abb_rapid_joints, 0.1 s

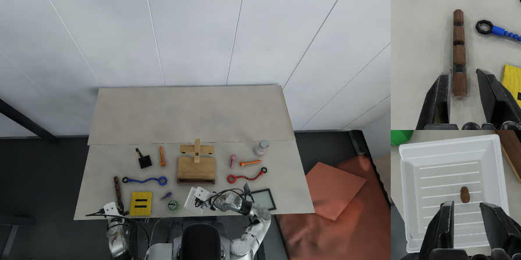R joints -57 -46 48 -27 84 69 -20, 223 -13 41, 23 47 -85, 90 -44 0, 25. L joints 22 34 49 -21 -44 49 -10, 195 389 52, 77 28 -57, 35 -94 1, 22. Camera 78 22 1104, 44 1 -90, 3 -100 1
T_ROB_R: MoveAbsJ [-57.2,-46.3,48.1,-27.4,84.0,68.6,-20.1], vmax, fine, tool0;
T_ROB_R: g_MoveTo 24.9;
T_ROB_L: MoveAbsJ [22.3,33.6,48.6,-21.2,-43.9,49.0,-9.9], vmax, fine, tool0;
T_ROB_L: g_MoveTo 22.3;

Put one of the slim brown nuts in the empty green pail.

T_ROB_R: MoveAbsJ [-56.1,-43.9,50.7,-25.2,78.6,66.6,-18.5], vmax, fine, tool0;
T_ROB_R: g_MoveTo 24.0;
T_ROB_L: g_MoveTo 22.1;
